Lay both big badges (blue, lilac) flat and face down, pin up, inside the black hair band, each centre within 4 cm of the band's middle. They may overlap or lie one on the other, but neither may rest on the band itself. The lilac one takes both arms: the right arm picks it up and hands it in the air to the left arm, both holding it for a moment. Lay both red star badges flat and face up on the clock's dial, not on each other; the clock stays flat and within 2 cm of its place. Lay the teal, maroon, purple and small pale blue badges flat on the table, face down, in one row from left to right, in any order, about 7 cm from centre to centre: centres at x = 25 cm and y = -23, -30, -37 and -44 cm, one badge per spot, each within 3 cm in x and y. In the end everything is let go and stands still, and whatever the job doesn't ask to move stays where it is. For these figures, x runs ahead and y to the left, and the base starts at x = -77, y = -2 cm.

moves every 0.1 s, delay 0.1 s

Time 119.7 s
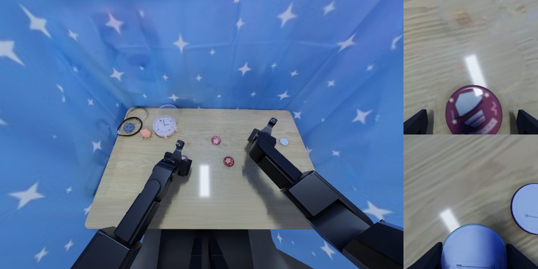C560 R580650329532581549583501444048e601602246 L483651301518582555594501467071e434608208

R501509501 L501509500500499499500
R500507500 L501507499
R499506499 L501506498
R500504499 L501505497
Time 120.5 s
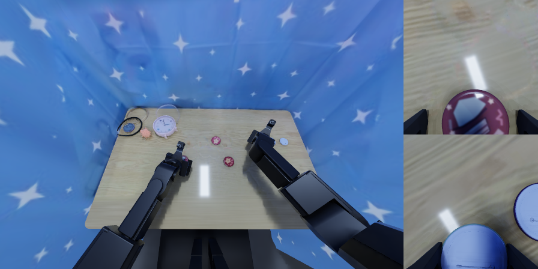C560 R581654330532582548583500444048e599602246 L483655302518581555595501468071e434608209

R499501500499500500513 L501500498499500500460
R498499501500500500512 L501500499499500500460
R499497502 L501500499499501500460
R499498502 L501500499500501500460
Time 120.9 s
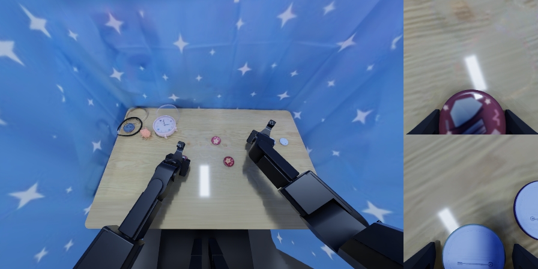C560 R581655329532582547583500444060e599602246 L483655302518582555595501468051e435608209

R499498501 L500500499500500500460
hold
R499496501 L500497498
R499493501 L500494499
R498486501500499501500 L501487500501501498490
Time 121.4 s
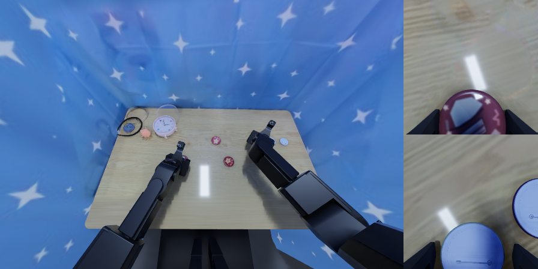C560 R581655328532583546582499443060e599602246 L483655302518582554595501468051e434608209

R497478502501498503500 L502481501502501497490
R495470505503498505500 L505474504504502494490
R499464506504498507500 L506471506506503491490
R492465505504498512500 L507472509508503488490
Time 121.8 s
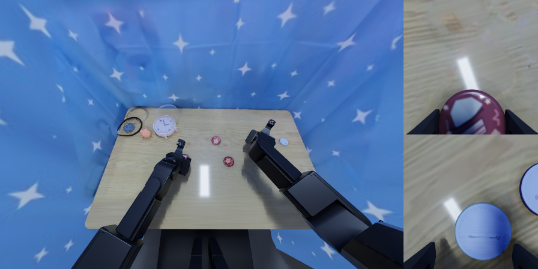C560 R577651327525586544583505444060e601602246 L486650303525580555594494465051e434608209

R488466503503498516500e509497491 L509474510509504485490
R487467501503498518505 L510476510509504485490
R486470497502498519505 L509477511509504485490
R485475493501498518505 L510477512509504485490
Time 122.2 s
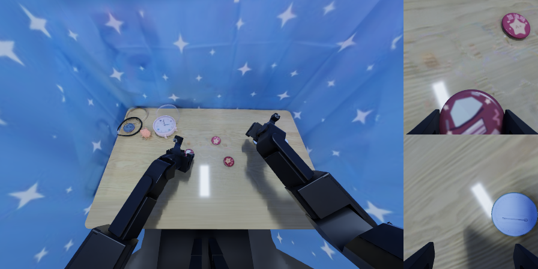C560 R568639327499589545580528447064e603601244 L493640306548562562587475457051e431607209

R485474495501498518500 L509479514509504485490
R485472496502498518500 L509482513508504485490
R483472495502498518500 L508485512508504486490
R481474494501498519500 L508484512508504485490
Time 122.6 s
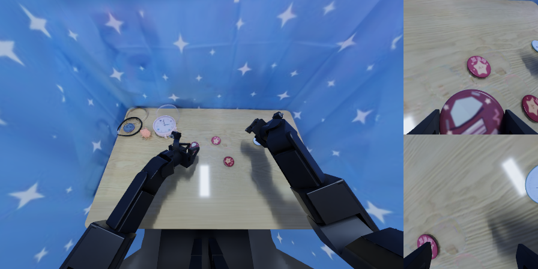C560 R562632325477587543573545449066e603602241 L498631310564543564577463449051e430607212

R479475495501498519500 L508485512507504485490
R481474495501499519500 L508485513507504485490
R480475494501498519500 L509485512507504485490
R481475494501498519506 L511486512507504485490e508503517
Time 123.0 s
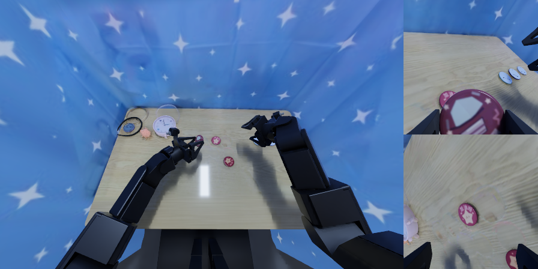C560 R552622323449576540558565451066e599604237 L504623315576515563561452437051e430607218

R482475494501499519506 L513485511507504485490e511504518
R482475495501499519505 L516484512507504483490
R481475494501498519500 L515483513507504483490
R482476494500499519500 L515485513507505484490
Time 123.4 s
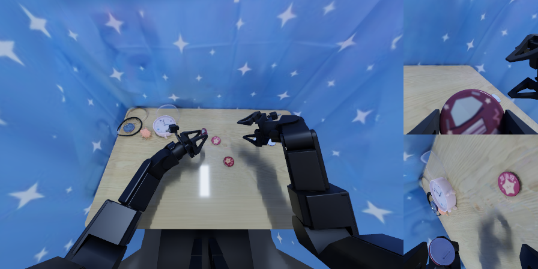C560 R544614321431562538542577451072e593607235 L508616318580492559547448429051e433608225

R483476494500499519500 L517485510507505484490
R482478495500499518500e487504494 L517486511506505484490
R482479495500499517500e490503495 L517486510506505484490
R486486497500499512500 L515489510505504487490
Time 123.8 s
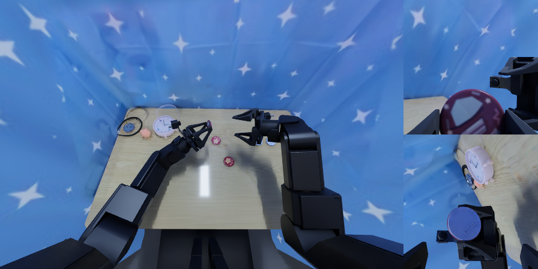C560 R535605319415541534521585451073e586610234 L513608322579465551528448420051e437609235

R485489499501500510500 L513493508504504491490
R490494500500500506500 L509498503502503495490
R493500501499501503500 L507500502501501498490
R494503504e502499501 L506499499501501498490
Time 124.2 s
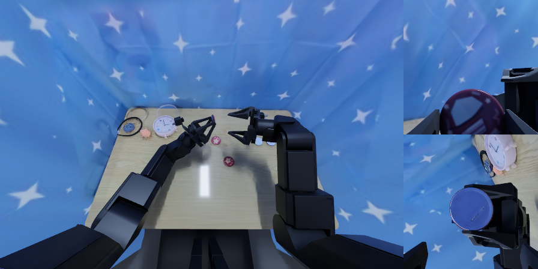C560 R530601319411530533511587452073e581611234 L517605325575453545519449416051e442609243

R492503504499500502500e500499502 L505497500
R496504502 L504497501501501499490
R499505503 L503497500
R496504504 L504499500
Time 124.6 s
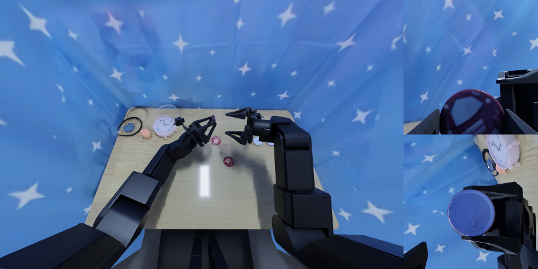C560 R527602319410528533509586451073e580611234 L517604325574451545517449416051e443609244

R494503505 L504499499
R495502505 L504498499
R497501506 L503497499
R498501506 L502498499
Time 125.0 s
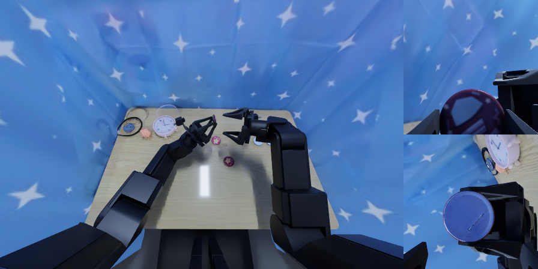C560 R525603320410528533509586450073e579611234 L518604325575451545517449416051e443609244

R498501505 L501498499
R499500503 L501498500
R501499503
R501499503
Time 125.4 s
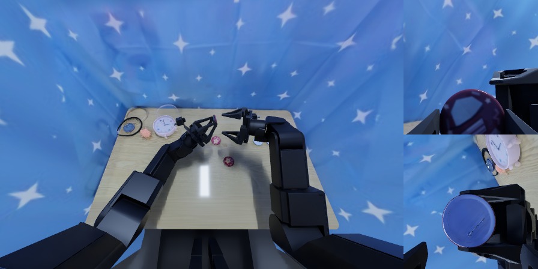C560 R525604320410528533509586450073e578611235 L518604325575451544517449415051e443609245

R501499503
R501499503
R501499503
R501499502
hold
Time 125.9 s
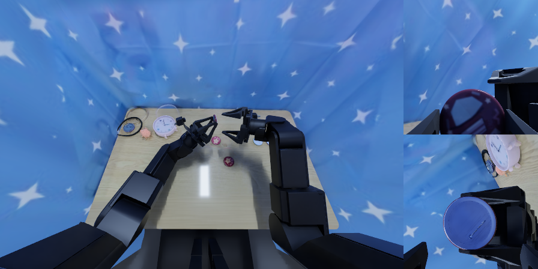C560 R525604321410528533509586450073e578611235 L518604325575451544517449415051e444609245

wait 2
R498500501
R496501502
R492502505
R488502507
R491501505
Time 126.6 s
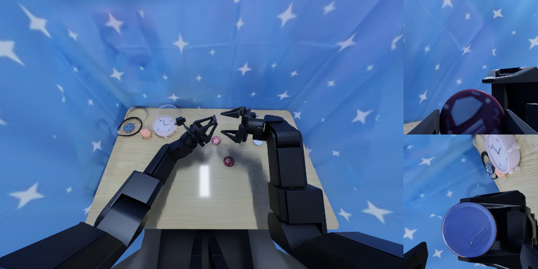C560 R523604322410529534510586451073e577611236 L518604325575451544517449415051e444609245

R492500504
R493502504
R491501504
R493500503
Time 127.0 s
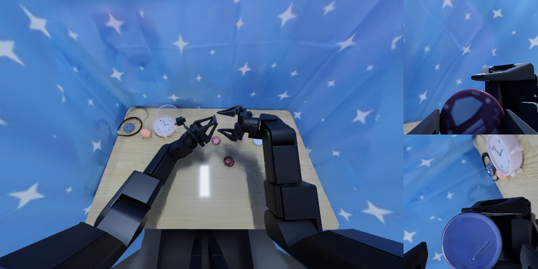C560 R520605324410529533510586451073e575611238 L518604325575451544517449415051e444609245

R494500503
R494501504
R494500502
R496500501
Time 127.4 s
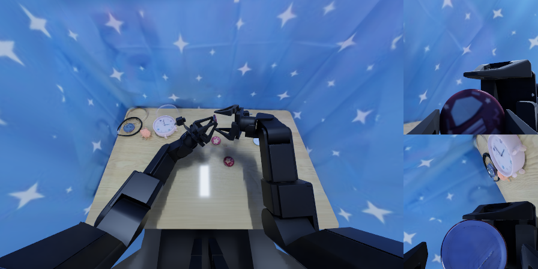C560 R518606325410529533509586451073e574611239 L518604325575451544517449415051e444609245

R498500501
R497500501
R497499500
R497499500
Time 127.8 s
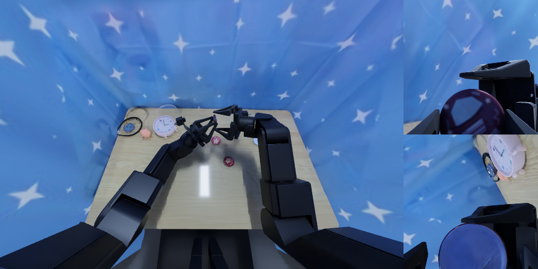C560 R517606326410529533509586450073e573611239 L518604325575451544517449415051e444609245

R498499500500500500460e505499500
R499498500500500500460e505498500
R500498498500499501460
R503499500501500500460
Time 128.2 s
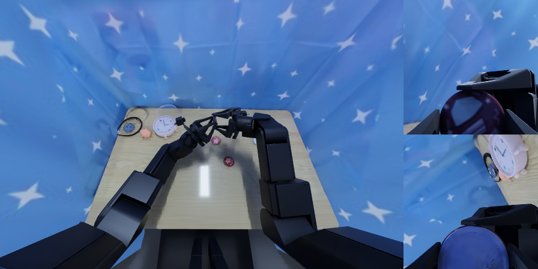C560 R516606326410529534509586450050e573611240 L518604325575450544517449415051e444609245

R503499500501500500460
R503499499500500500460
R503500499
R503500499
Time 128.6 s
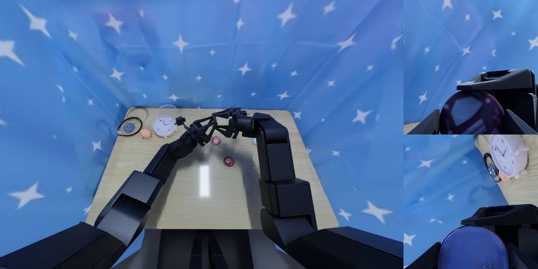C560 R516606326410529534509586451050e573611240 L518604325575450544517450415051e444609245

R502500499
hold
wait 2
L499500499500500500520
L499500500500500500520
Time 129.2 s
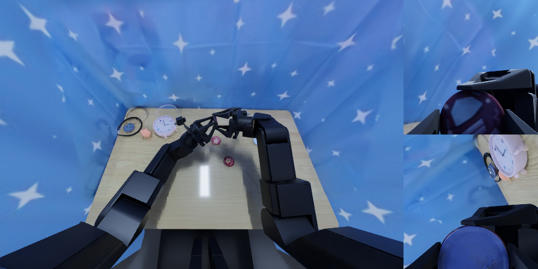C560 R516606326410529534509586451050e574611240 L518604325575450544516449415051e444609245

R502499500 L498500499500500500519
R502498501 L496500499
R506500501501500499490 L490503497500500500505
R511502502501500497490 L484506495
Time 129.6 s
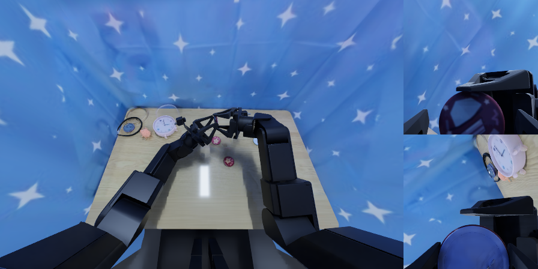C560 R517606326410529533510586451050e575611240 L518604325575450543516450415070e443609245

R517506502501501493490 L478514491
R519508502501502489490 L476521485
R519511501502502484490 L478525485
R516509499503501482490 L482525488497499501500
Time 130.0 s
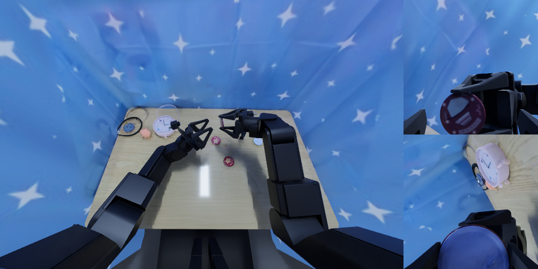C560 R524610326415539535518585451050e581610240 L512607321575449541514452414073e440608243

R514509498503500481490 L493513496
R514509499504500480490 L500504502
R514509500505500480490 L504497505
R514508500504500481490 L506492506
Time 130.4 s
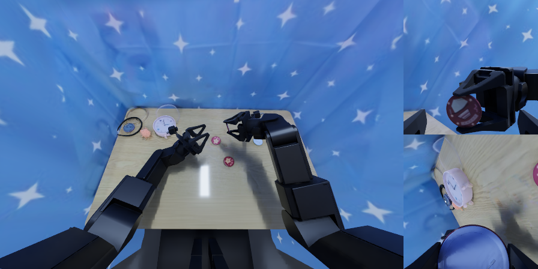C560 R531617325429559537540578452050e589607241 L510611319576451542515450415073e438608241

R514509499503500481490 L506492505
R513508500504500480490 L505491505
R513508500505500480490 L502491504
R512508500504499481490 L501491503
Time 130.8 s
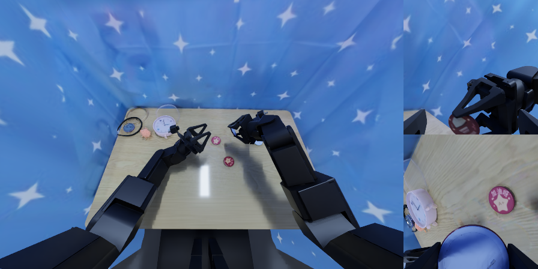C560 R539624325449576541560565454050e596604244 L512611320576452544516449416073e439609241

R513509500503500481490 L501492502
R514509501504500480490 L501493502
R513510500504500481490 L501493503
R514513499503500480490 L501493502
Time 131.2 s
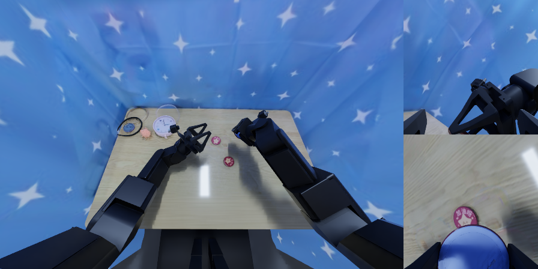C560 R546629324475586545577546456050e601601249 L512611320576452544516449415073e439609242

R515513500502501480490 L501493502
R515515501502501480490 L501496501
R516515502502501480490e496498510 L501498501
R517517500501501479490e494499508
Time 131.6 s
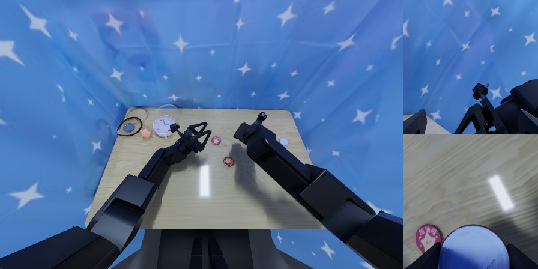C560 R552634323497587549585528456050e602599252 L512610321575450543516450415073e440609242

R513519499500501482490
R509518500501500484490
R505509503502500490490
R503509504500500494490
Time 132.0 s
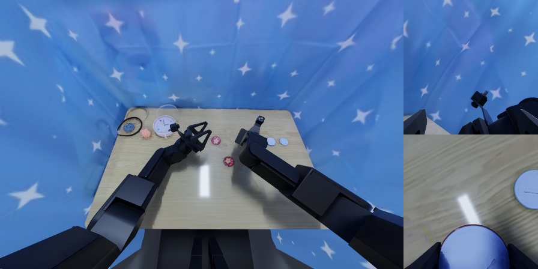C560 R559641322519585550589506455050e601599254 L512609321575450543516450415073e440609242

R503507506501500494490e488508495
R503507507502501494490e486509492
R495510500
R493513496
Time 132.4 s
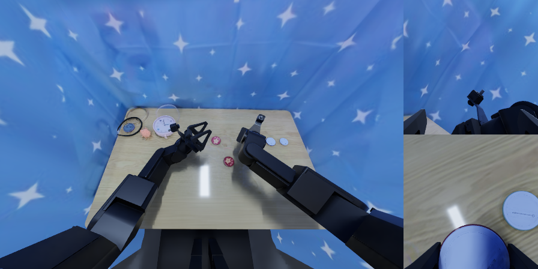C560 R563641326526581553589501455050e600599254 L512609321575450543516450415073e440609242

R495511499498500500490
R496510500
R494509500e485510489
R493507500e484511487
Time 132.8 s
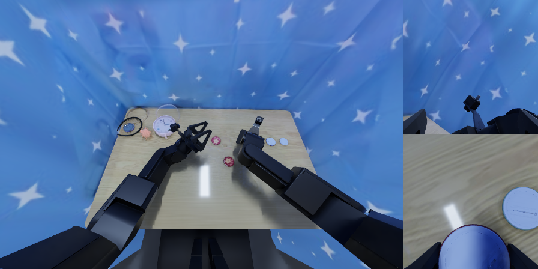C560 R563644326526581552590499456050e599600253 L512609321575450543516450415073e440609242

R493510497
R494508497
R494504498
R492503497
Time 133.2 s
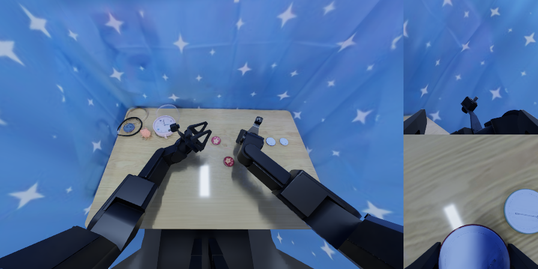C560 R564646327527581552589499455050e596602250 L512609321575450543516450415073e440609242

R492503497
R492503498
R492503498
R494503497
R497502498
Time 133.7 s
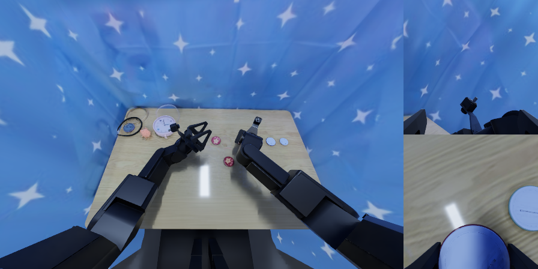C560 R562646326526582551589500455050e596603250 L512609321575450543516450415073e440609242

hold
hold
hold
hold
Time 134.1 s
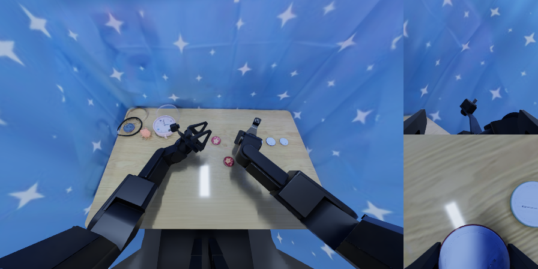C560 R562647326526582551589500455050e595603250 L512609321575450543516450415073e440609242

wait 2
R500500501
R501502502
R502506504
R503510505
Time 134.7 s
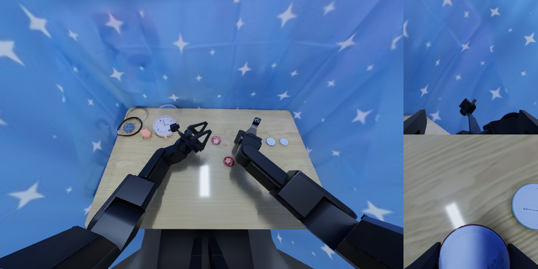C560 R562647327526582551589500455050e595603250 L512609321575450543516450415073e440609242

R504512505
R504512504
R503510502
R502508500
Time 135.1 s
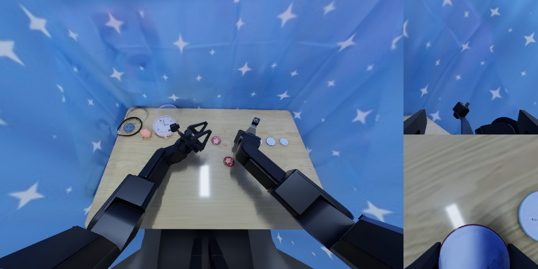C560 R563651329526582552589500455050e593604249 L512609321575450543516450415073e440609242

R500507499
R500506498
R500505498
R500504499
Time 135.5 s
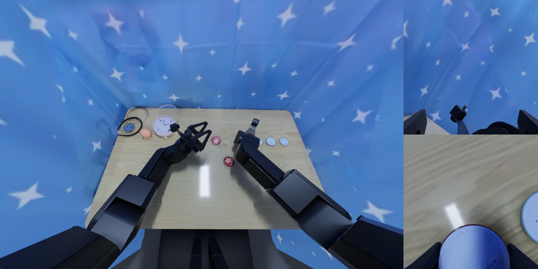C560 R563653330526582551589500455050e592605249 L512609321575450543516450415073e440609242

R500502499
R499501499
R499500499500500500514
R499500499500500500513e497501496
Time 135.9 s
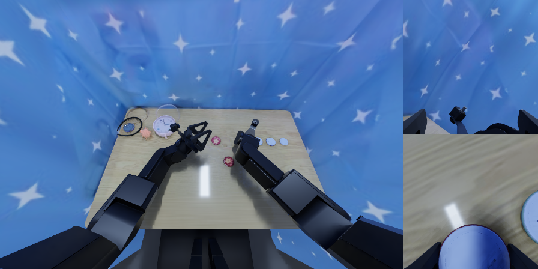C560 R563654330526582551589500455051e592605248 L512609321575450543516450415073e440609242

R499501499500500500512
hold
hold
R501498500
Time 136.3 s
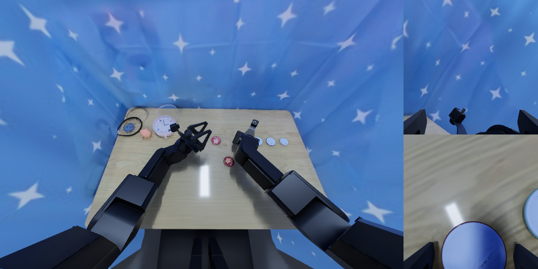C560 R563654329526582551589500454062e591605248 L512609321575450543516450415073e440609242

hold
R501496501 L501500499500499502500
R501493501 L502502498500499504500
R502487500 L503503492499500508500
R505480501503499499500 L504509489497500512500
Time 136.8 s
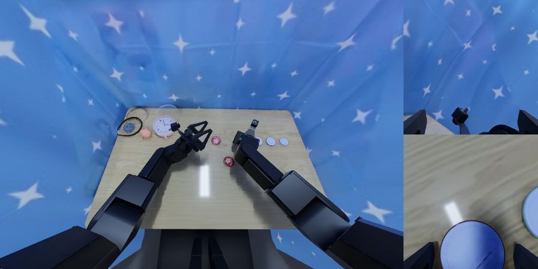C560 R563654329526583550589500454062e592605248 L513610322577454544519450415073e440609241

R510469501506498498500 L504511483496499514500
R519463498507498497500 L504514483496499517500
R523462495508497497500 L505509481497500516500
R524465491508496497500 L505508483497500516500
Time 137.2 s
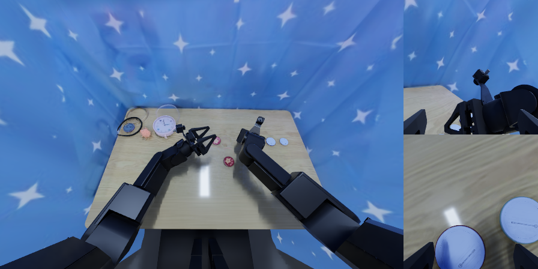C560 R567645328527579554589500455062e597603247 L516615318584474547531451419073e438609234

R518474492506497497500 L503504486498500511500
R517475493506497497500 L504506485498500512500
R516474494506497498500 L506513485496500518500
R517477494506498498500 L507513480496500519500
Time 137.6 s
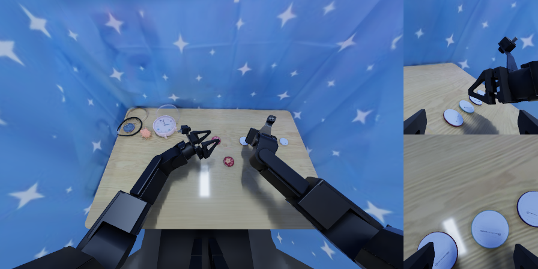C560 R574637325528574560591500458062e605600243 L519619315587494549541454421073e437610229

R514481496505498498500 L507511479497500519500
R506487499503499499500 L507510480497500518500
R504490500 L509508481497500518500
R503493501 L510508482496499518500e513502483
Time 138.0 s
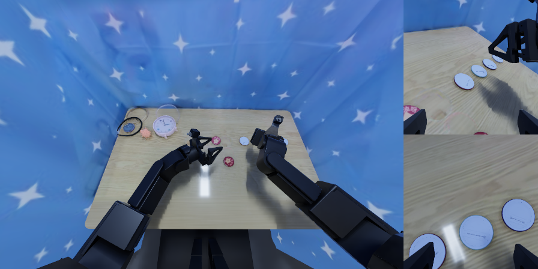C560 R577633323528571564591500459062e609598240 L521627309583526549556465425073e438610222

R503494501 L512507481496499516500e517503483
R503494501 L513507481496499516500
R503495501 L511509481496500517500
R502496501 L511507482496500516500
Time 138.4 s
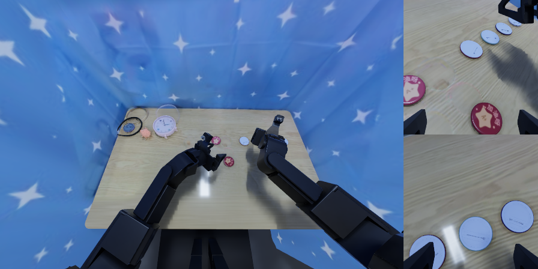C560 R577632323528571564591500459062e610598240 L525631304574547548564475427073e443611219

R501497501 L511508482496499517500
R501498501 L512509482495499517500
R501498501 L513509480495500516500
L512510483496500516500
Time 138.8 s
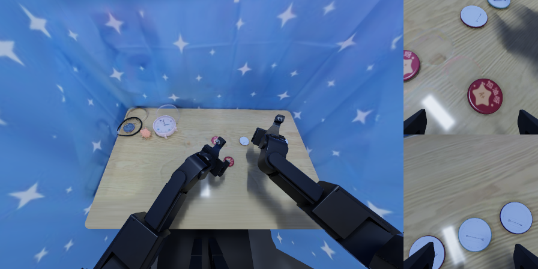C560 R578632323528571565591500459062e610598240 L528636299557568546570489429073e450612218

L511511484495499515500
L512513489496499511500
L512515492496500508500e510500508
L508520496496500506500e503500512
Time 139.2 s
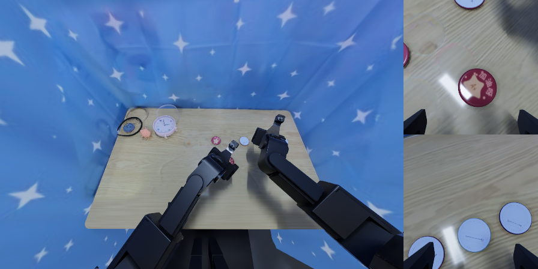C560 R578632323528571565591500459062e610598240 L533638295544579543572499430073e457613219

L506516503499501504500
L502512508
L501509504
L502507503
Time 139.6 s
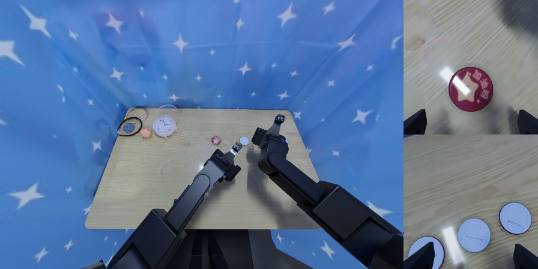C560 R578632323529571565591500459062e610598240 L535644296541581541571500430073e459613223

L502506504e496499513
L503507505e495499516
L501507504
L496510502
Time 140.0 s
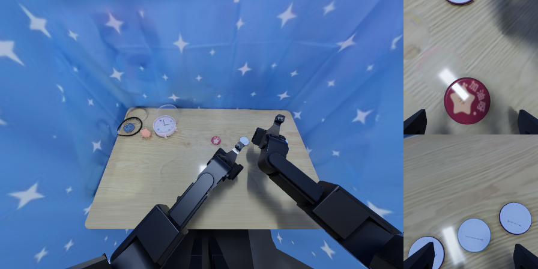C560 R578632323529571565591500459062e610598240 L538644298541581542571500430073e459613226

L496510500
L497507501
L497505502e495499507
L497503501e495499506
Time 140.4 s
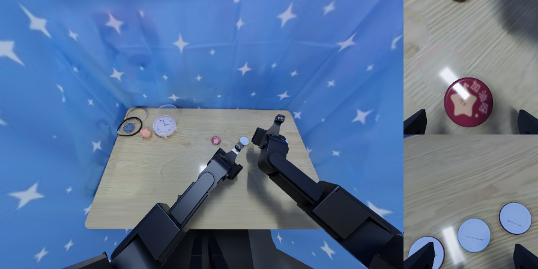C560 R578632323529571565591500459062e610598240 L538646298541581542572500430073e459613227

L495504501
L494505500
L494504500
L496503500
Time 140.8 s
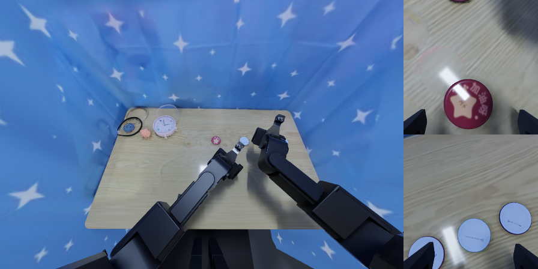C560 R578632323529571565591500459062e610598240 L538646298541581542571500430073e458613228

L498502500
hold
hold
hold
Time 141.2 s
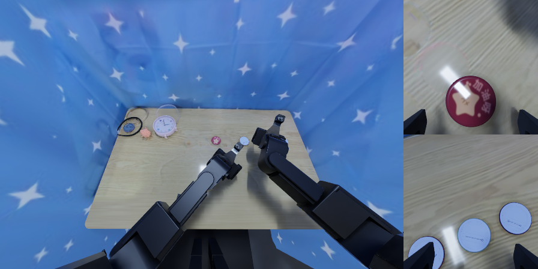C560 R578632323529571565591500459062e610598240 L537647298540582541572500430073e458613228

hold
L500501501
L501503501
L502507503
L504510504
L505512505e501498512
L506511505e501498513
